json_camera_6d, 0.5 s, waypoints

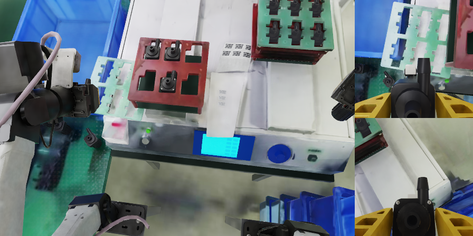R 350 -42 473, 41 -16 90, 78 57 -25, 40. L -217 -51 562, 7 -20 98, 100 0 -7, 40. Camera 880, -6 -33 -94
{"right": {"position": [0.350, -0.042, 0.473], "rotation": [0.473, -0.803, -0.362, 0.779, 0.573, -0.255], "gripper": 0.040}, "left": {"position": [-0.217, -0.051, 0.562], "rotation": [-0.016, -0.979, -0.204, 0.998, -0.002, -0.067], "gripper": 0.040}}

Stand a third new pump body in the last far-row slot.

{"right": {"position": [0.410, -0.002, 0.422], "rotation": [0.557, -0.710, -0.430, 0.673, 0.689, -0.267], "gripper": 0.000}, "left": {"position": [-0.163, -0.090, 0.538], "rotation": [-0.015, -0.969, -0.246, 0.998, 0.002, -0.069], "gripper": 0.000}}
